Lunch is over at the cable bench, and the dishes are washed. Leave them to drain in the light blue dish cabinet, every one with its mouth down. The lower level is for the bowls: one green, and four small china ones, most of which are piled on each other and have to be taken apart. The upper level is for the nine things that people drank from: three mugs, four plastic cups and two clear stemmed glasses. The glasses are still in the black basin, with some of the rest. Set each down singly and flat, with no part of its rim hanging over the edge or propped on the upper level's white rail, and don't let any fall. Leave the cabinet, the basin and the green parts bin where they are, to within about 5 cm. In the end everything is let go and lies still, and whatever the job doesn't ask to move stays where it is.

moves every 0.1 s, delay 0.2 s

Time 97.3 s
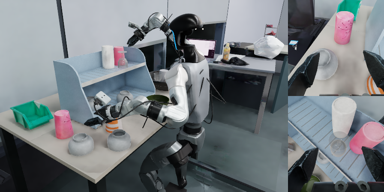C522 R475547565424564490488500599076e544533557 L445604442411539525526500596075e530587421

L499500478498496499500
L498501481498497499500
L497502483497497499500
L497504482497497499500
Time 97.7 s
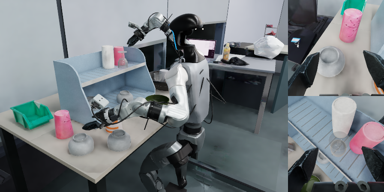C522 R475547565424564490488500599076e544533557 L444605438412540523525499597075e530586420

L497504483498497499500
L497505484498497499500
L497504484498497499500
L498502486497498499500
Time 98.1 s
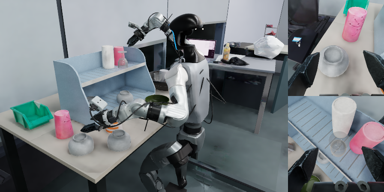C522 R475547565424564490488500599076e544533557 L443606435412541522524499597075e530586420

L500501488497498499500
L500500490
L501500490
L501500490
